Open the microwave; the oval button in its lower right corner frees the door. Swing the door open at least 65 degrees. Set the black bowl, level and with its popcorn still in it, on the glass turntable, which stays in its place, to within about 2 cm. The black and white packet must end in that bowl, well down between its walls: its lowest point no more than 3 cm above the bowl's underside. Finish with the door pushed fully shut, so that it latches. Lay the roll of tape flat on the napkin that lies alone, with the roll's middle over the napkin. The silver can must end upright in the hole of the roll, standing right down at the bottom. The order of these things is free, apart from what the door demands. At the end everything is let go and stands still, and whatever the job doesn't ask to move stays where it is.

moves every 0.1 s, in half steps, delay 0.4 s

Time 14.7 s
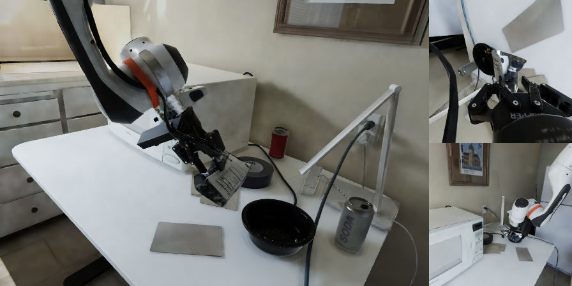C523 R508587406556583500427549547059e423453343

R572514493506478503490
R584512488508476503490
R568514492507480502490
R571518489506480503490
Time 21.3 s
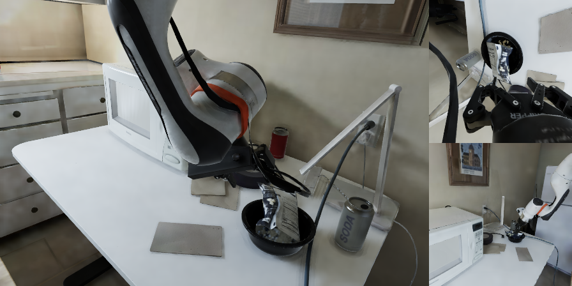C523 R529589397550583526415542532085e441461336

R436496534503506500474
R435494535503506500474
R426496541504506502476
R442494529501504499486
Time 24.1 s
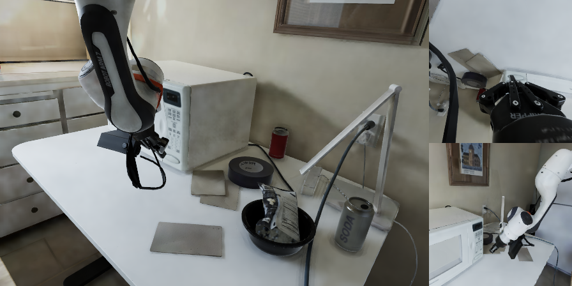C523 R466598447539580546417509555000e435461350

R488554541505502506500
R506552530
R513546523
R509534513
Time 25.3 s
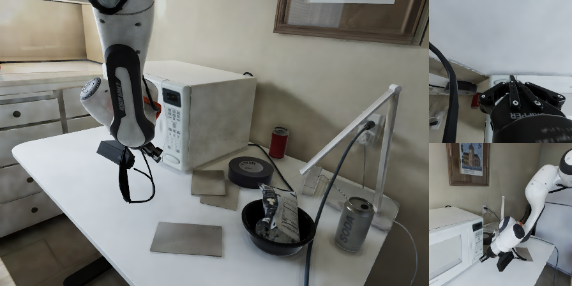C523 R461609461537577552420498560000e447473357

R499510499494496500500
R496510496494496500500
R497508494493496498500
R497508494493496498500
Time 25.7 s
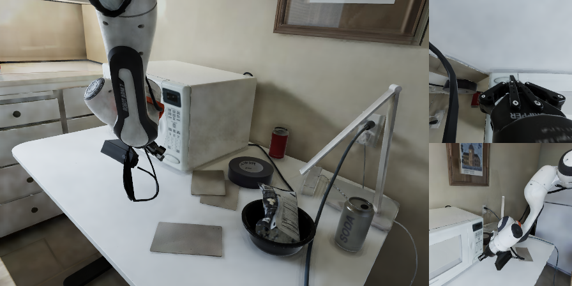C523 R463609463538576552420498560000e447474358

R497508494493496498500
R497508494493496498500
R496508493493496498500
R496508493493496498500
R497506494494496500500
R497504494
R497504494
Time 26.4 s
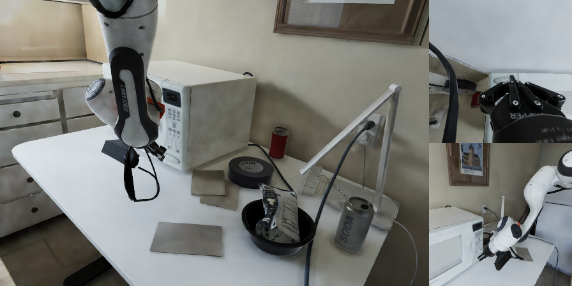C523 R464609463538576552420498560000e448475358

R496504496
R496504496
R496504496
R496504496
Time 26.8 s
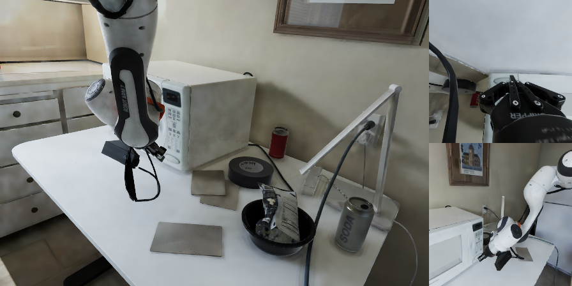C523 R464610463538576552419499559000e448475358

R496504496
R496504496
R497502497
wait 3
R510498508
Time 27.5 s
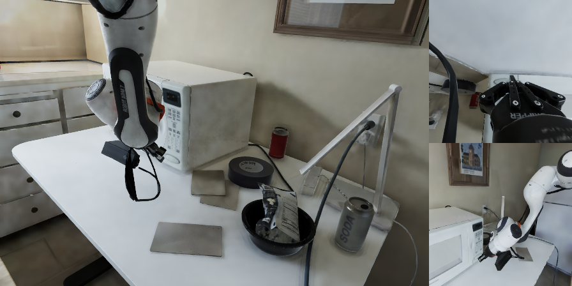C523 R463610463537577551419500559000e447475359

R521498516
R526500522
R526502525
R520506522
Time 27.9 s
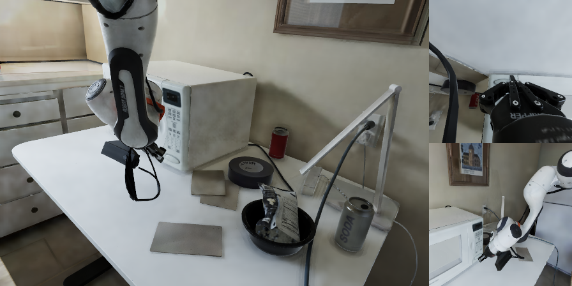C523 R463610463537578551419500558000e447475359

R516508521
R515508519
R519506523
R520506525
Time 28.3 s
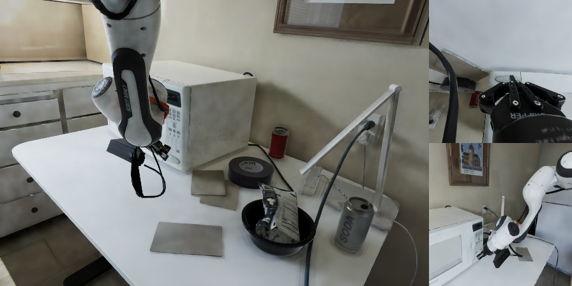C523 R467609465537578551419500559000e448476359

R520506522
R519506521
R518506519
R518508519
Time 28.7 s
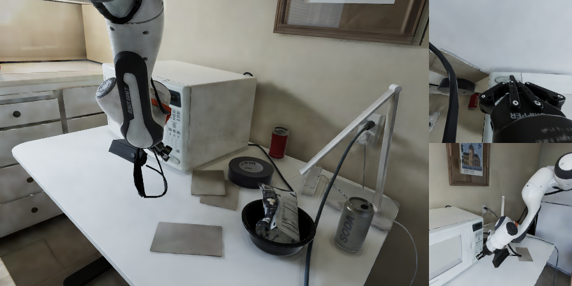C523 R467611466536579550419500558000e449477360

R518510516
R516508515
R516506515
R515504513
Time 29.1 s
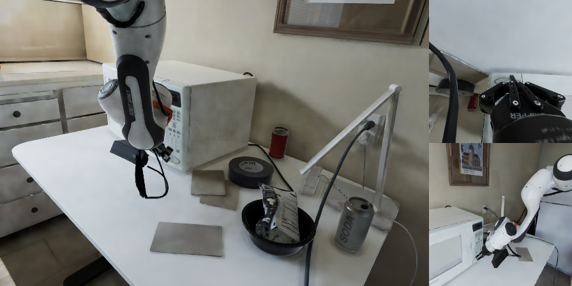C523 R468612467535579550419499558000e450479361

R516502515
R516502515
R516502515
R516502515
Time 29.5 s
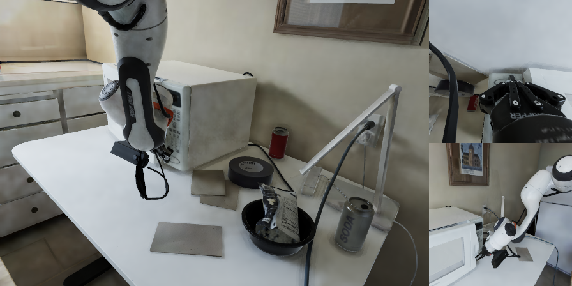C523 R468613467535579550419499558000e450479361

R516502515
R516502515
R516502515
R516502515
R516502515
R516502515
R502482493
R487462471
R468430448500494497514
R454400429496486498505
R456386432490474498513
R466388433482466498505
R473402441479462498519
R485430454483472496510
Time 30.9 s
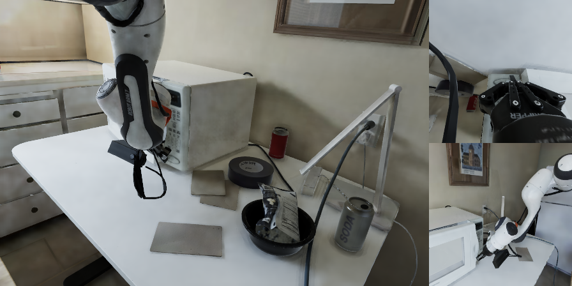C523 R465610465533580551417498556006e448477359

R482452460485476495510
R483464464486478497500
R479470468486480497510
R482472462486480497510
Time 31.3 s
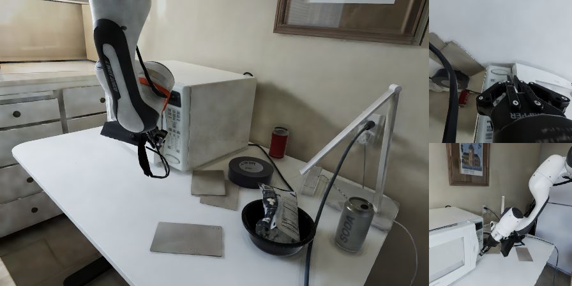C523 R460595460521584550409499541020e439465354

R484480455486482497508
R481478450483478496500
R480482445482478498500
R478472447477472499508e509480415
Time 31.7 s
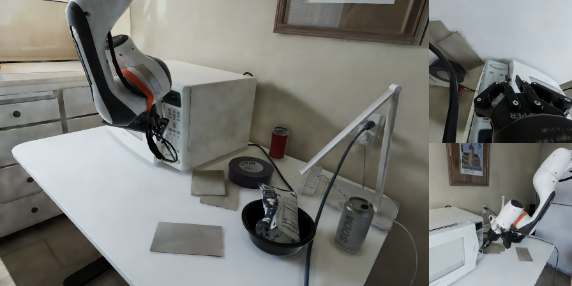C523 R458588460516586549405500531031e432460352

R478476452477476499508e509486427
R474462456476468500507
R467446467474460502507
R464430476473454503507
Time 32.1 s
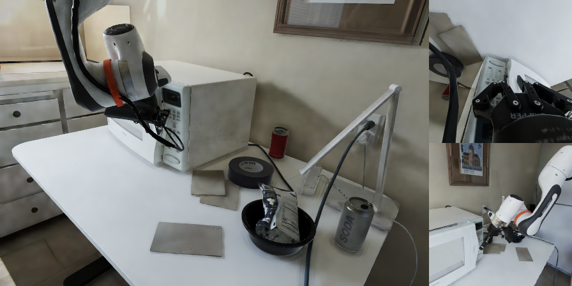C523 R457583459511587548402501521036e432458345

R468412489474452502512
R473398497476450503505
R477386505476450500508
R480380508475450499500
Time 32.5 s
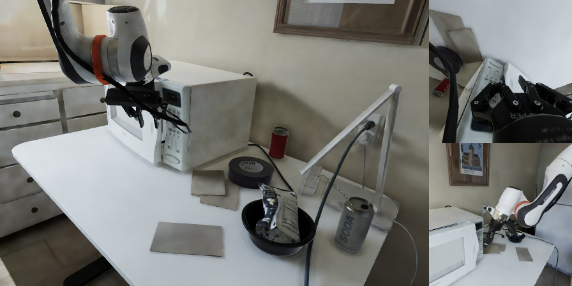C523 R455576454506592538400504505048e434456335

R483374511475452496507
R487372512475452493500
R489374521475452493505
R492374527475452490500
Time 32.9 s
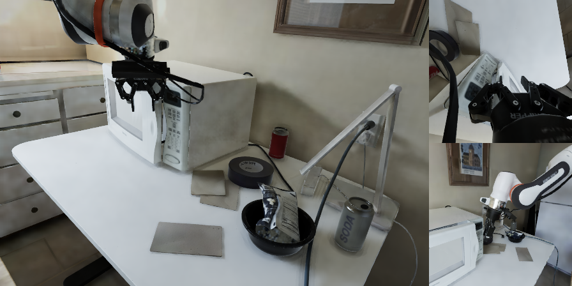C523 R450563455498596526402503480058e438458328

R505396544476458489500
R519420556479466489500
R531444558482474489500
R532460541485482492500
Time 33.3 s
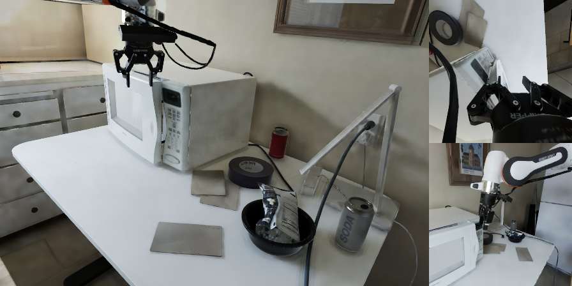C523 R447545458495599515411502455064e440459331

R535480530488488492500
R536498521490494492500
R537512517492496494500
R536516513492498494500
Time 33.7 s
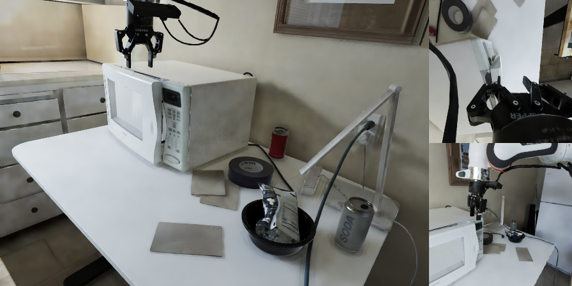C523 R446535467496600506421500439065e439461343

R534514510493498493500
R534512507493498493500
R532508506493498493500
R531508504493498493500
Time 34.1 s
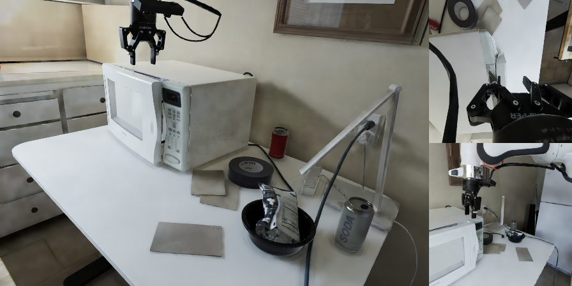C523 R447534473497600503424500435065e439464350

R531508504493500493500
R530506500493500493500
R527502494495502494500
R527500491495502494500
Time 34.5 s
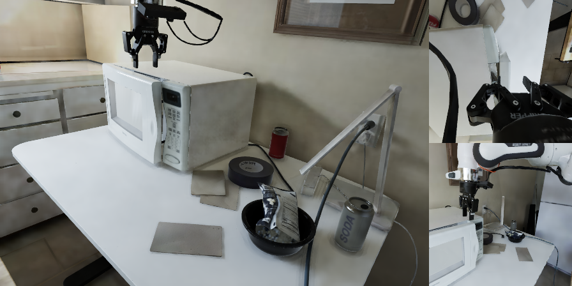C523 R448537476497600503425499434065e441467354

R529498487495502491500
R528498486495502491500
R526498487495502491500
R525498486493502493500
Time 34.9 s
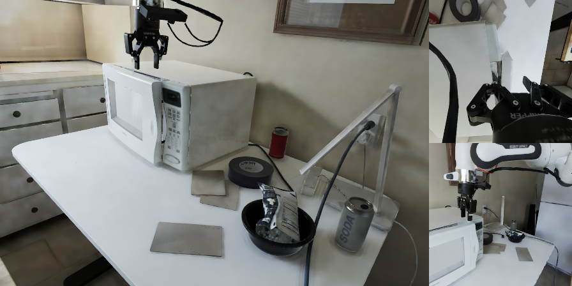C523 R448538478496600502426499433065e441468356

R526498487493502493500
R526498487493502493500
R526498487495502491500
R526500487496502493500
R528500486496502493500
R528500486496502493500
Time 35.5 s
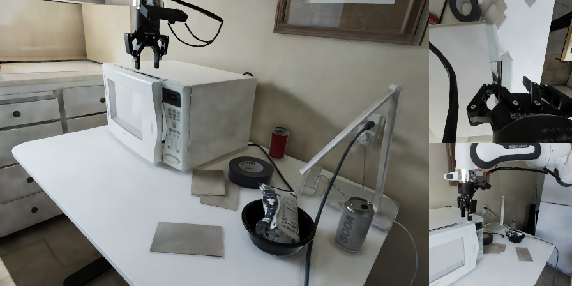C523 R448538478497600502426499433065e441468356

R528500486496502493500
R529508484495504491500
R532516482495504491500
R526524481495504494500
R522530480496504496500
R518534484496504496500
R516534485497504494500
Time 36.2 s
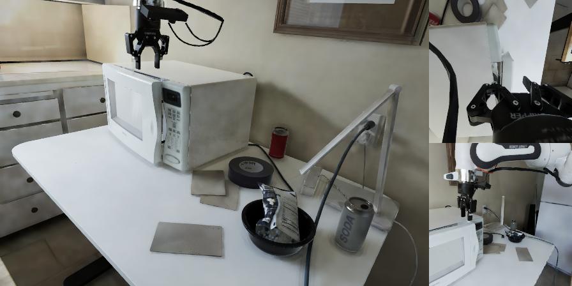C523 R449538478498600502426500433065e442468356

R515536489499504493500
R515536492500504494500
R515546492500506494500
R515556492500506494500
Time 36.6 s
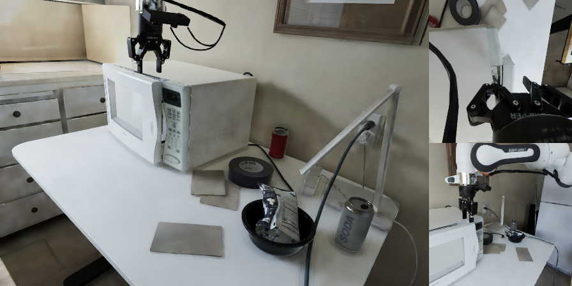C523 R451541476497600500426498433065e443469356

R505550487500508494500
R492542483500512494500
R483524478500516494500
R476510473499516493500
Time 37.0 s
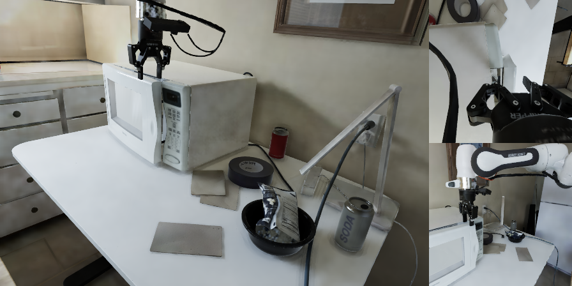C523 R451546476498600500426498432065e444470356

R456500467497522494500
R437494460497528494500
R441492462497526494500e456452473
R431494460497528494500e449448474
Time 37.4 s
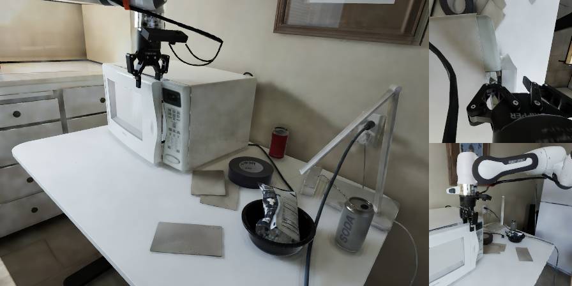C523 R449553475496600500425497434065e445471356

R425494460496532493500
R423496460495534494500
R417496462496536496500
R414496468496538496500
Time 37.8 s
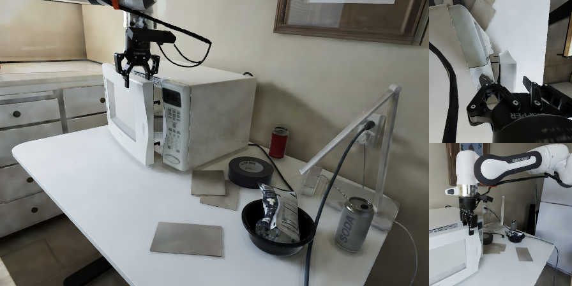C523 R440553474495600500420496440065e443469354

R418498472496538496500
R417498478497538494500
R414500483497540494500
R416498488497540494500
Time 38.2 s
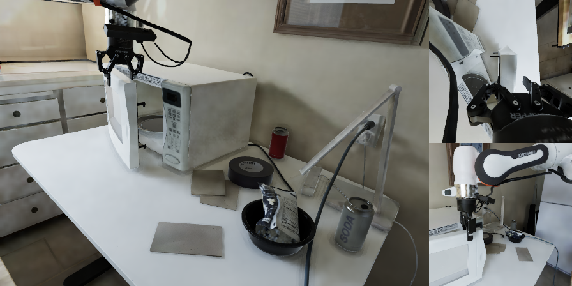C523 R426552471494600499413494451065e438464353

R414498495496540496500
R414498500497540497500
R418498505497540497500e443480514
R420500513499540496500e445484520
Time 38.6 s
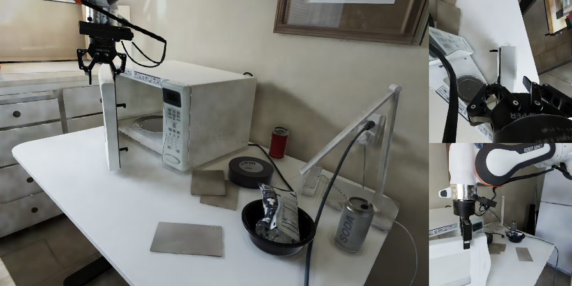C523 R413552470492600499407493465065e433461354

R423498519499542496500
R427494524499542496500
R426492532499542499500
R426490538499544499500
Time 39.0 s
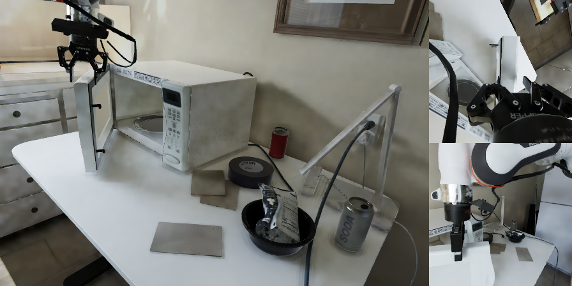C523 R398552471490600499402490480065e428460357

R432492538500542500500
R430494545499542501500
R428498552498542504500
R435500551498540504500
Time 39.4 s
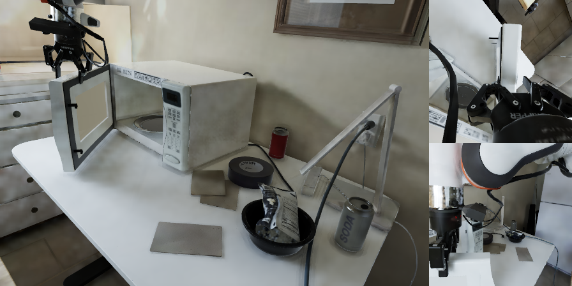C523 R385553475490600500400490497065e423461362

R438504557498540504500
R446506560497540503500
R455506560499538501500
R470508544497528500500
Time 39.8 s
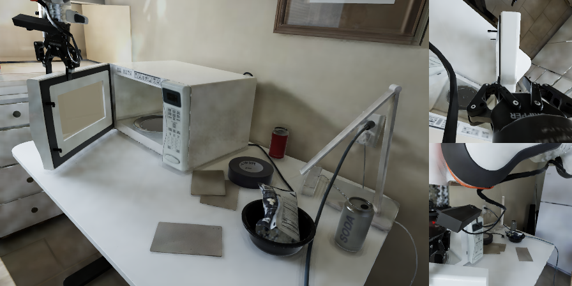C523 R374551481490599503402490515065e418463368

R480508537496526498500
R489508532496524498500
R492506529494524497500
R492506524494520497500e480520526
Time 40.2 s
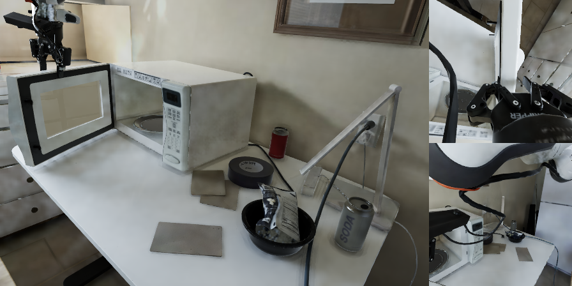C523 R364551489487599506406486530065e415467375

R493506520496518496500e481516523
R495506515496518496500
R495506513494516497500
R497506511494516497500
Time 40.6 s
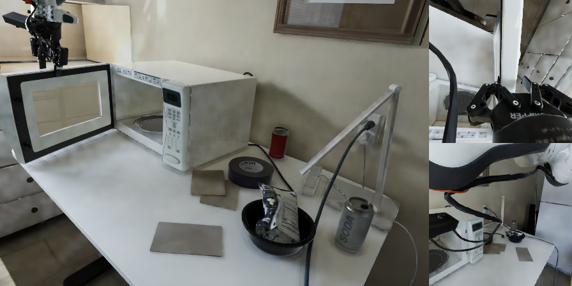C523 R360551495486599507409484538065e413470379

R497508511494516497500
R501510507494514497500
R504510502494512497500
R509510498495510494500
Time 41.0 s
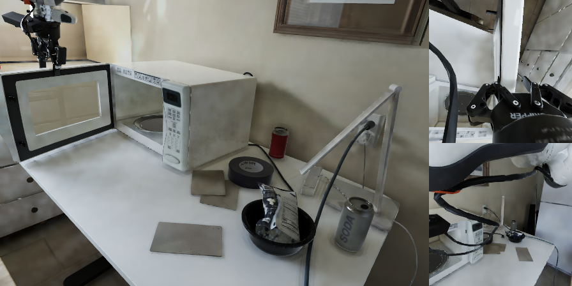C523 R358551498486599508411484542065e411472381

R510510496495508494500
R512510495495508494500
R512510495495508494500
R512510495495508494500
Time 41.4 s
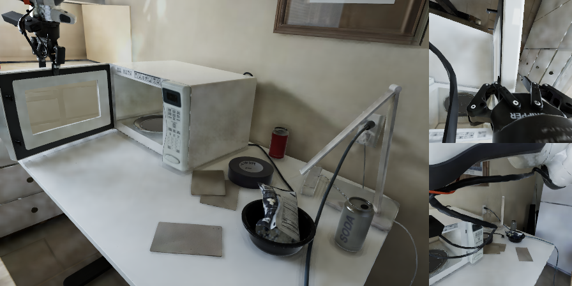C523 R357551500485599509412483545065e410473383

R510510493495508494500
R510510493495508494500
R510510493495508494500
R510510493495508494500
R510510493495508494500
R509508495496506496500
R506506497
R504504499
hold
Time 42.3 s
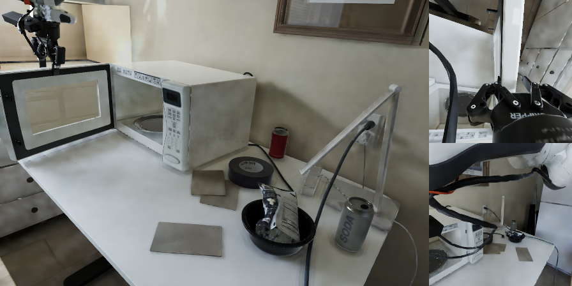C523 R357551499486599508413484546065e410473383

hold
hold
R506466497
R507430496
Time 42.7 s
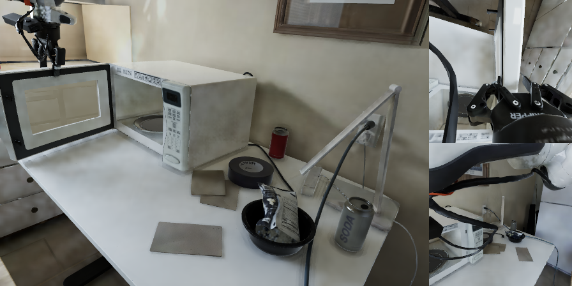C523 R358552499488599507414486548065e410474383

R520392487501506499500
R534366475503512497500
R550378457506522497500
R563402442506530497500
R571432432506532497500
R575454425504534496500
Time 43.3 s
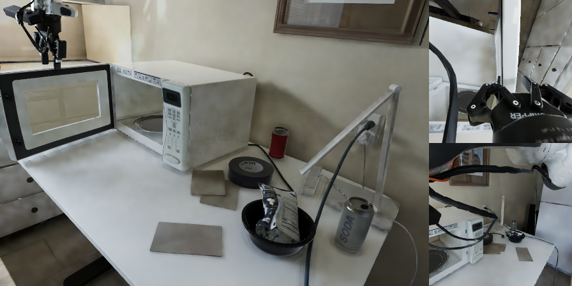C523 R360544500489599508414486550065e410472382

R574464427507536496500
R574466430509536495500
R574466430509538492500
R575466428510538491500
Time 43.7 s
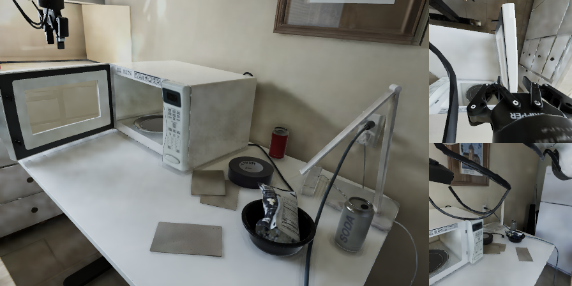C523 R368527496491599513422485560065e410464373

R572468431510538491500
R575472428510540491500
R581478429510542491500
R579482433510540491500
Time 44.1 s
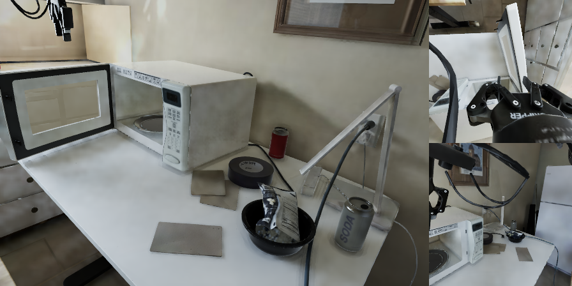C523 R379520489494598517433484573065e407456360

R585488433510542488500
R588492433510542488500
R579498438510540488500
R582504439509540489492
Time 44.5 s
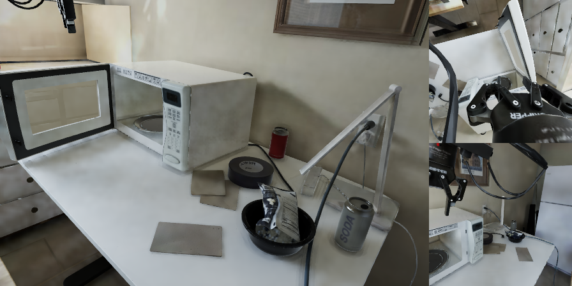C523 R389513482500598521447482583065e399450348

R585510436509542489492e431500439
R579514441509538489493
R579520441509538489494
R578524440509540489494
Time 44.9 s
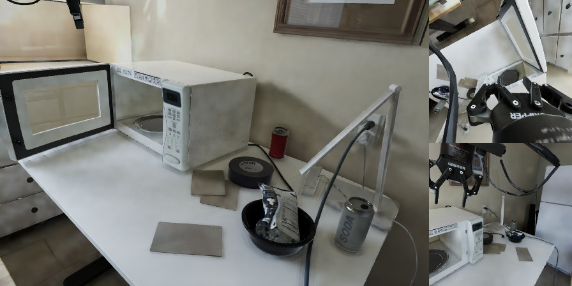C523 R401510474509597524462481591065e389447339

R570526444508536490495
R576528441508538490494
R583530440508540488494
R579532444508538488495
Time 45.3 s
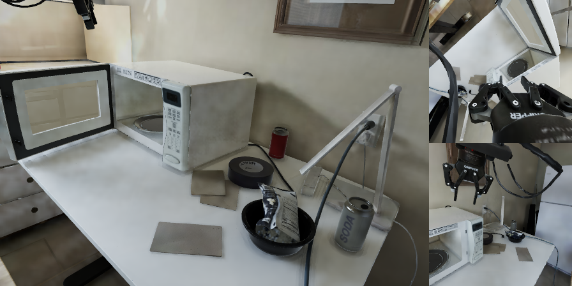C523 R412509467518595524479480596053e382447333

R582534441506538486495
R586534440505538485495
R582532441503536486500
R586536440502538485500
